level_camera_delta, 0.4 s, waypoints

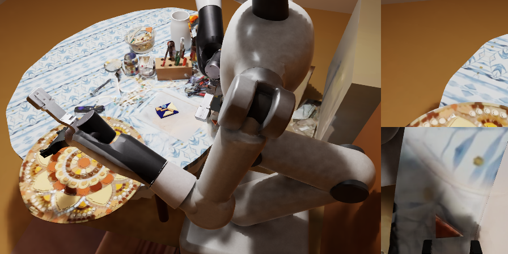R 92 891 802, 1 100 2, -91 0 42, 37. L -420 741 555, -74 60 31, 39 1 92, 69. Camera 924, 0 77 64, 100 0 0

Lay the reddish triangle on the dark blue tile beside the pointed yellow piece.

R500520499499500503499 L500500500500500500501
